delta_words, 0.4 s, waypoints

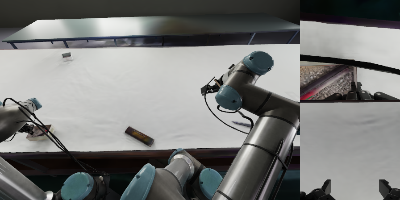R 326 476 486, -2 88 47, -100 -1 -2, 88. L -884 834 452, 0 100 -1, -99 0 -12, 3. Camera 888, -1 73 68, 100 1 0

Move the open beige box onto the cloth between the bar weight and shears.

L left 1 up 26 away 1 tipaway 0 close 3
